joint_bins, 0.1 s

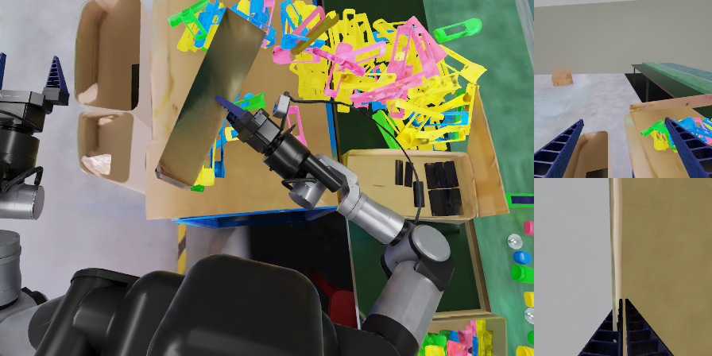R joints -57 -40 61 -101 -66 -21 -2, 439 139 427, 46 84 30, 3 32 -95, 6. L joints 24 50 48 -130 43 27 66, 416 505 483, 99 15 7, 15 -99 -1, 103. Camera 177 -28 1015, 19 4 -98, 21 -98 0

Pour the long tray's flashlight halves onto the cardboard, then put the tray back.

123 119 119 118 118 151 126 0 128 128 128 128 128 128 128 255
